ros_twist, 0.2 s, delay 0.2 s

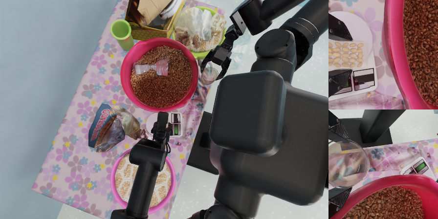R 95 -291 189, 3 44 -90, 98 -19 -6, 79. L 240 31 103, 8 -42 -91, -98 -22 1, 51. Camera 216 84 1027, 5 -14 -99, -94 -34 0

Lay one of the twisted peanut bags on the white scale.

right_twist: {linear: {x: -0.003, y: 0.004, z: -0.053}, angular: {x: -0.01, y: 0.00, z: -0.15}}
right_gripper: {position: 0.062}
left_twist: {linear: {x: 0.007, y: -0.020, z: -0.051}, angular: {x: 0.13, y: 0.01, z: 0.19}}
left_gripper: {position: 0.040}
